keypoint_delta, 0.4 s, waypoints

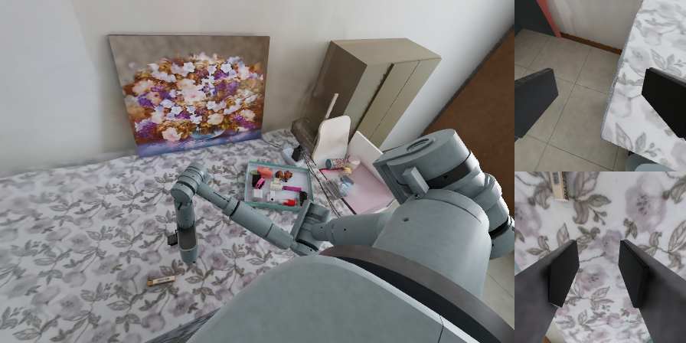R -101 779 336, 1 100 -1, -26 1 97, 41. L -609 754 -38, -50 73 47, 68 0 73, 88. Base. Head -48 52. Camera 862, 11 74 67, 99 -15 0

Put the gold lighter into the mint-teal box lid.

R417526424502501496494500503 L500500500497500496503500503 B500500501 E501500
